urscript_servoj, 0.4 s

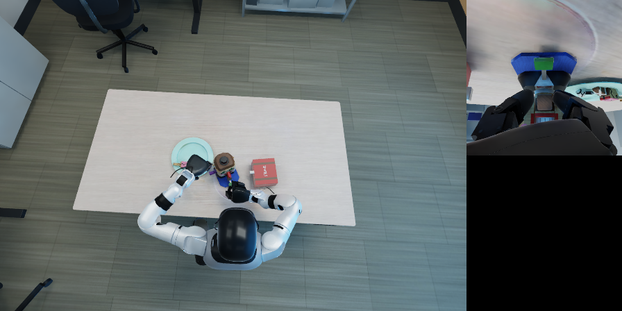R joints -74 -47 117 -3 -73 33 -40, 258 18 82, 68 36 -64, -46 89 1, 22, tips -9 67 130, -9 95 128, -47 41 57. L joints -43 83 -25 -27 10 8 -24, 279 162 222, -1 3 -100, 74 -68 -3, 42, tips 5 58 124, 5 109 130, 45 46 56. Camera 65 16 1132, 32 1 -95, 8 -100 1
servoj([-1.2968, -0.8123, 2.0347, -0.0538, -1.2768, 0.5795, -0.7016]) # right
rq_move(197) # right
set_thumb([-0.009, 0.067, 0.130]) # right
set_index([-0.009, 0.095, 0.128]) # right
set_middle([-0.047, 0.041, 0.057]) # right
servoj([-0.7581, 1.4447, -0.4356, -0.4686, 0.1829, 0.1432, -0.4189]) # left
rq_move(140) # left
set_thumb([0.005, 0.058, 0.124]) # left
set_index([0.005, 0.109, 0.130]) # left
set_middle([0.045, 0.046, 0.056]) # left

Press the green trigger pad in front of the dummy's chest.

servoj([-1.2374, -0.7491, 2.0451, 0.0664, -1.2725, 0.5860, -0.7609]) # right
rq_move(178) # right
set_thumb([-0.009, 0.068, 0.130]) # right
servoj([-0.6428, 1.5298, -0.3669, -0.3714, 0.1337, -0.1248, -0.2844]) # left
rq_move(122) # left
